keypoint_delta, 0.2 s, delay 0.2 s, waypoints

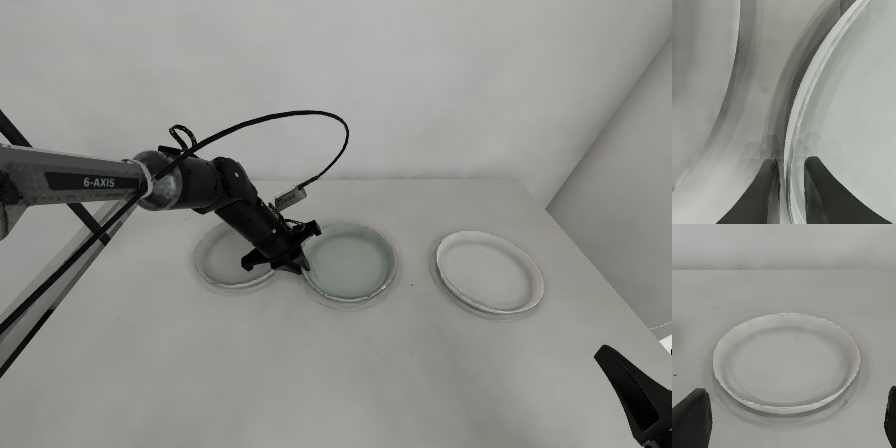R 304 275 91, -7 23 97, 100 1 7, 74. L -66 405 301, 40 91 9, 88 -41 23, 9. Camera 430, 0 70 71, 100 0 0

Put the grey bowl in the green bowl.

R505455534566572478468583455 L495485499513494505485507497
